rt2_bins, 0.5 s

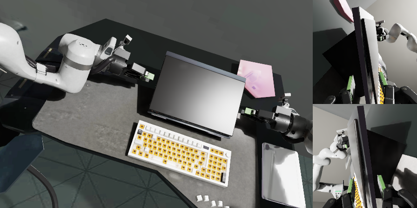R 623 -455 119, 15 97 -20, 43 -24 -87, 50. L 649 -42 116, 5 -98 -19, -45 -19 87, 52. Camera 0 3 864, 58 -10 -81, 17 -95 25

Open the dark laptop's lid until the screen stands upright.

0 90 129 121 108 132 118 124 119 150 157 129 128 128 0
